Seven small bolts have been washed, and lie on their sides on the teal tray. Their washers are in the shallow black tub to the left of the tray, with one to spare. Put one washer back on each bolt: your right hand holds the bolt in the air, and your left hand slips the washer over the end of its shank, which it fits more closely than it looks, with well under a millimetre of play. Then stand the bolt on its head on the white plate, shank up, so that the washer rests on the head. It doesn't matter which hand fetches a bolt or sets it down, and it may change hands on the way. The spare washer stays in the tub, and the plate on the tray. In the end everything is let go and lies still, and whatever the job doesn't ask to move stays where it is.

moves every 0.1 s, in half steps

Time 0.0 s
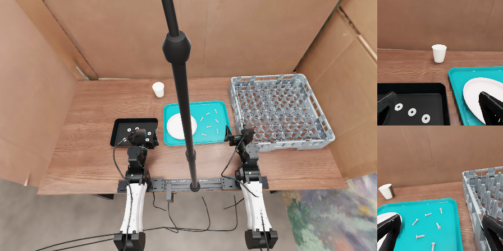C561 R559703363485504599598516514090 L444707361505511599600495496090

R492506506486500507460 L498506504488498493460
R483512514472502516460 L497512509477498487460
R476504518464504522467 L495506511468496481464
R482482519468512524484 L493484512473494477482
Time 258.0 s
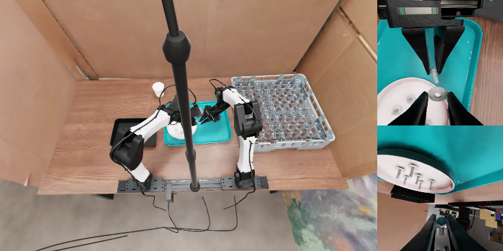C561 R515724379431566471552518416010 L509714375559578522535500406020

R501498504 L501502494
L501502494
L501502494
L501502494
L501502494
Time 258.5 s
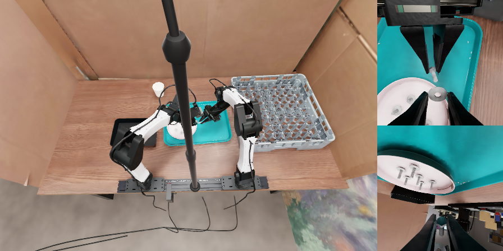C561 R515724379431567472552519417010 L509714374559578522535500406020

L502502496
L502500496
hold
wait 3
R493490497507492510490 L501496502
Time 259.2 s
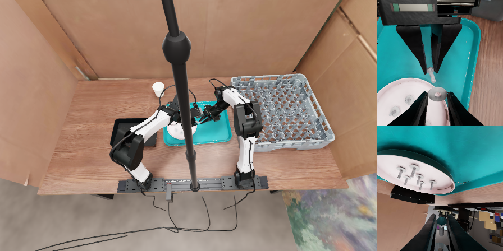C561 R515724379431567472552519417010 L509715374560577521534499406020

R488484496511488517490 L502494503503500501490
R486482497511488519491 L502494503
R483480497513486523491 L502494503
R482478495514486524491 L502494503
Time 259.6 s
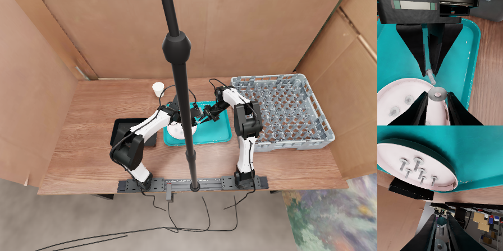C561 R514723379429564472556529422010 L509715374560577521534499406020

R484478494513486523490 L502494503
R484476494517484525491 L501494504
R484476494520480525491 L499494506
R487478495524478525490 L499494506
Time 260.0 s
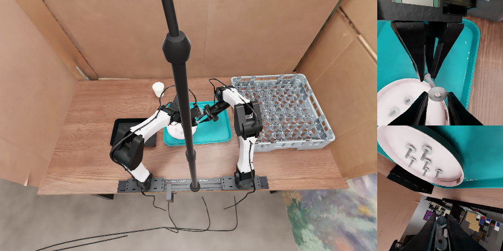C561 R513721378425560472559541431010 L509715374560577521534499406020

R488482496528478524491 L499494506
R491488497521484520490 L499494506
R492490496510490515491 L499494506
R494492494504496509490 L499494506
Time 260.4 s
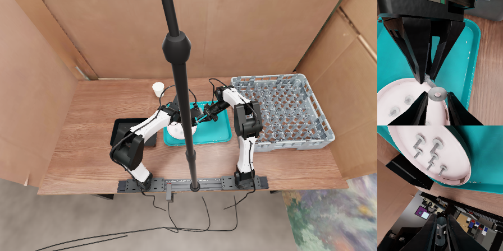C561 R512719378424558472561552441010 L509715374559578521534500406020

R495494496500498507491 L501494504
R497494495497500507490 L501492504
R497494495497500507490 L502494503
R497494495496500505491 L502494503
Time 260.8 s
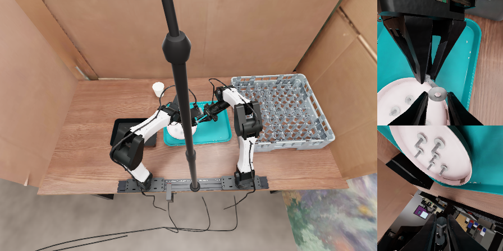C561 R512719378424558472562553442010 L509715374559578521534500406020

R497494495496500505490 L502492503
R495494496496500505491 L502492503
R497496495496500505491 L502492503
R497494495496502505491 L501494502
R497494495496502505491 L502494503
R497494495494502506491 L501494502
R497496495493502504490 L501494502
R497498495494502506490 L501494502
R497498495494502506491 L501494502
R497498495493502504491 L501494502
R497498495493502504491 L501494502
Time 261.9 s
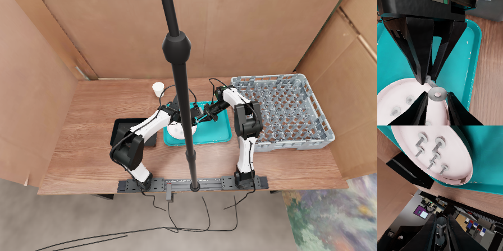C561 R512719378423558472561554442010 L509714374559578522534500406020

R497498495493502504491
R497498495493502504490
R497498495493502504491
R497498495495500503491
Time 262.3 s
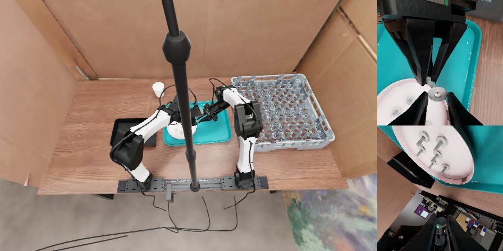C561 R511718378423557472561554442010 L509714374559577522534500406020

R498500497
hold
hold
hold
R499502498487508499490
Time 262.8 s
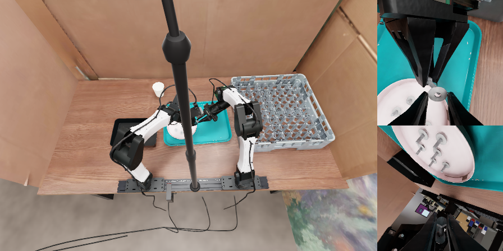C561 R511718378422556472560554441010 L509714374559577522534500406020

R498502501478516496491
R498502501468522492490
R498502501462526490491
R498502501461526488490
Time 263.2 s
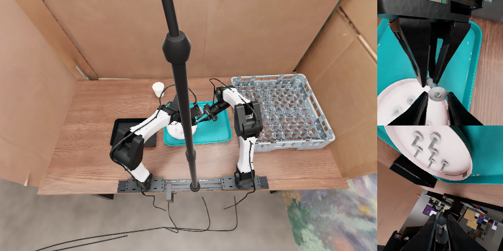C561 R511718378422556471557544430010 L509714375559578522535501406020

R498502501458528487491
R498502501458528487491
R497502502458530487491 L502502496
R498500501462528490491 L502502496
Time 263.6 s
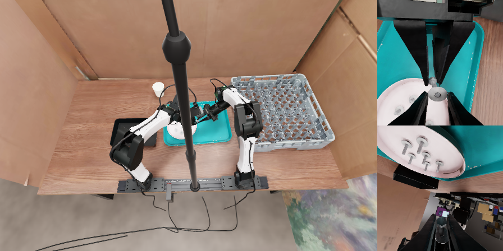C561 R511718378422556471550526418010 L509714375558578524535502406020

R499500498462524490491 L503502493
R502500492462522490491 L504502492495502496490
R502500489463520489491 L506502491495502496490
R503502491468518488491 L504500492
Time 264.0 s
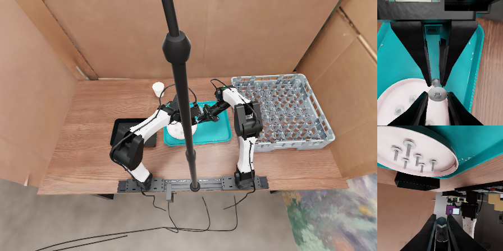C561 R511718376422555469543510410010 L509713375559578523535502406020

R502500489466518489490 L504502495
R503498486462518490491 L504500495498502497490
R501498490468516492491 L505500497
R499502496479510495491
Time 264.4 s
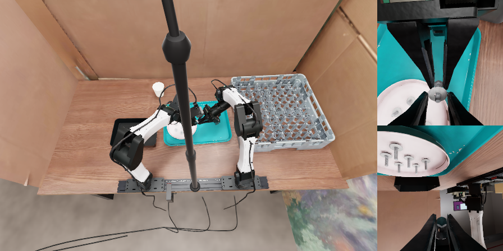C561 R512716375422553466537495407010 L509713374560577522534500406020

R502504499487506495491
R502506499491504497491
R500506500493504497491
R501506502493504497491
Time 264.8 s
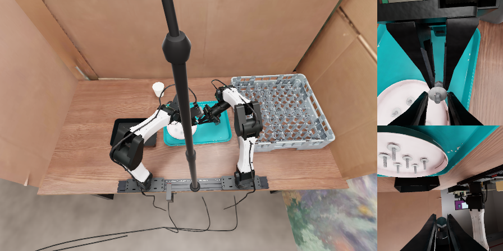C561 R512716374422553466536493407010 L510713374560577522534500406020

R501506502493504497491
R501508502495502496491
R501508502495502496491
R501508502495502496491
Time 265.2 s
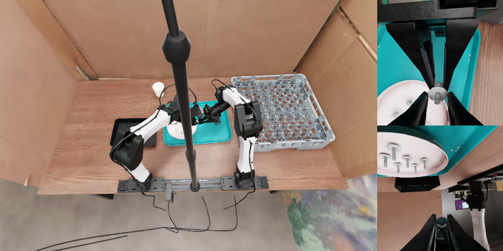C561 R511716374422553466535492407010 L510713374560577522534500406020

R502508499495502496491
R502508499495502496491
R502508499495502496491
R502508499495502496491
R502508499495502496491 L499504498500500500514
R502508499 L499504498500500500507
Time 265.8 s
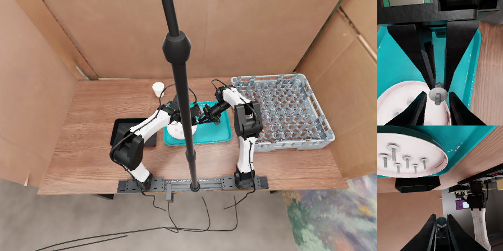C561 R511716374422553466535491407010 L510713375561576523534501406026

R502508499 L499504498
R502508499 L497508495
R502508499 L497508495
R502508499 L496508493
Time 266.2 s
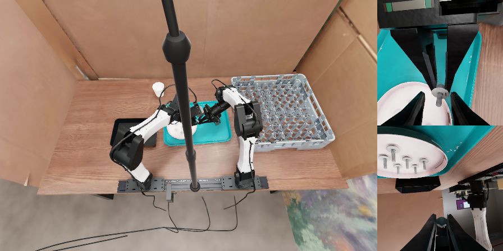C561 R511716374422553466534490406010 L510713375561576523534501406027

R502506499 L496508493
R502506499 L496508493
R500506500 L496508493
R500506500 L497506495
R500506500 L497508495
R500506500 L497506495
R500504500 L497506495
R500504500 L497506495
R502504499 L497506495
R500504500 L497506495
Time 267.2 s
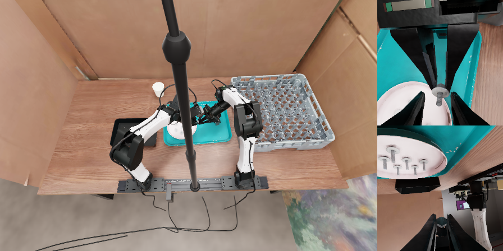C561 R512716374423553466534490407010 L510713375561576523534501406027

R500504500 L497506495
R500504500 L498504497
R500504500
R500504500
R500504500
R500504500
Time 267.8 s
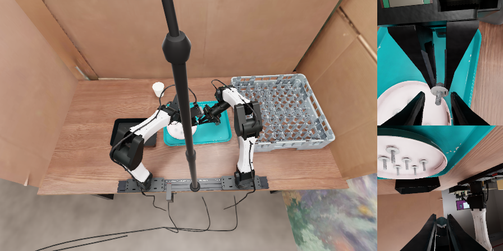C561 R512716374423553466534490407010 L510713375560576523534501406027

hold
L499500498500500500473
L502498499500500500473
L502498499500500500493
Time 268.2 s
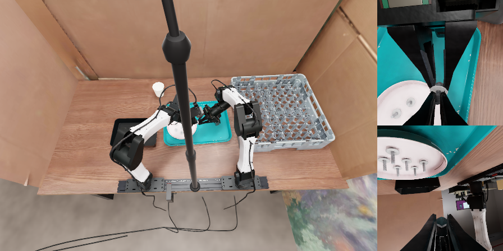C561 R512717374423553466534490407010 L510713375560577522534500406004

hold
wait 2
R500500500500500500514
R502500499500500500514
R502500499498500501511
